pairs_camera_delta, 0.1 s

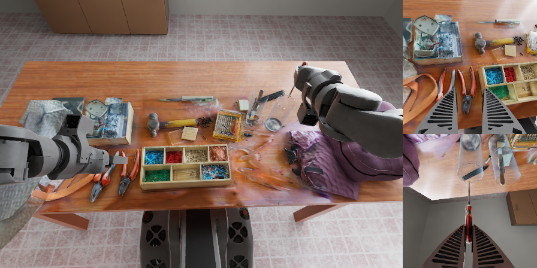R 314 -197 665, 18 -49 85, -98 -21 8, 14. L -262 78 647, 9 15 98, 100 2 -10, 59. Camera 742, 3 -52 -85

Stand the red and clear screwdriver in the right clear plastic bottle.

R: position x=-2 y=+2 z=+6 rotation rx=+0.3 ry=-0.1 rz=+0.0 grip=-14 | L: rotation rx=+0.0 ry=+0.0 rz=+0.1 grip=+1
